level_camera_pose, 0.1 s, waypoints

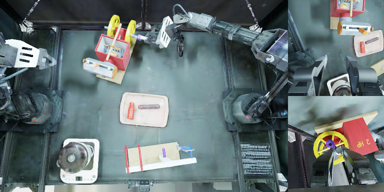R 38 733 429, -71 71 1, -27 -26 -93, 13. L -269 514 221, 29 95 12, 93 -25 -26, 33. Camera 850, 4 97 22, 100 -4 0
R510683357429571501473474407013 L433628305529595512593475474033

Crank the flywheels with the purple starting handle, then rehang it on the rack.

R511682360430571502472474407000 L433628305529595512593475474035
